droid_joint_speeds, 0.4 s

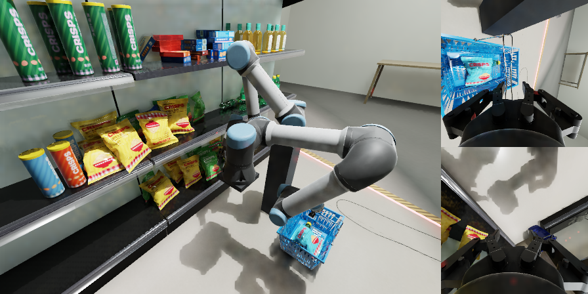R joints -156 -45 148 -201 -56 142, 203 138 545, -11 56 -82, -88 33 34, 70. L joints 7 -9 131 -218 -45 189, -297 -95 388, 0 -71 -71, 1 -71 71, 43. Camera -398 804 1207, 58 -63 -51, -74 -68 0

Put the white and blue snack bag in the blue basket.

[0.00, 0.00, 0.00, 0.00, 0.00, 0.00, 0.18, 0.00, 0.00, 0.00, 0.00, 0.00, 0.00, 0.49]
